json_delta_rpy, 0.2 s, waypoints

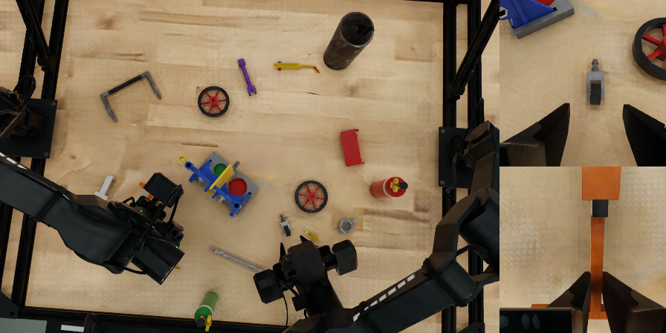R 179 -180 43, -4 -3 -100, 84 -54 -2, 8. L 209 110 43, -59 -28 -76, -41 91 -2, 37. Camera 148 21 756, -12 -1 -99, -7 100 0

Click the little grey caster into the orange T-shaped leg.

{"right": {"position": {"x": -2.9, "y": -6.1, "z": 1.0}, "rotation": {"roll": 0.0, "pitch": 0.6, "yaw": -10.4}, "grip": 0.00}, "left": {"position": {"x": 0.0, "y": 0.2, "z": -0.2}, "rotation": {"roll": 0.0, "pitch": 0.0, "yaw": -0.1}, "grip": 0.45}}
